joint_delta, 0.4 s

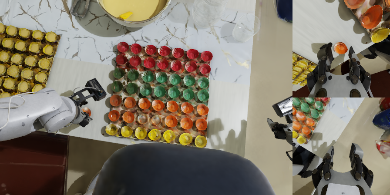R joints -12 14 -4 -126 -18 -7 32, 349 -352 152, 52 29 -81, 56 -82 7, 52. L joints 2 -20 29 -121 18 12 -47, 282 262 39, 12 -12 -99, -70 -72 0, 47. Camera 184 29 980, 19 3 -98, 15 -99 0

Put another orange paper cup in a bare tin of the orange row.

R500500500500500500500501 L506493502509499499507493
